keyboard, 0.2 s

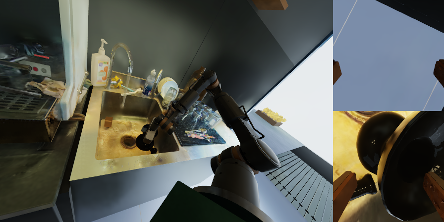R 113 555 507, 5 91 41, 13 -41 90, 51. L -401 899 -263, -35 90 27, 66 3 75, 72. Base. Head -55 45. Camera 457, 23 52 82, 91 -41 0

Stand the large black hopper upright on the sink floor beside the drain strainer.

R> f6 w3 x1
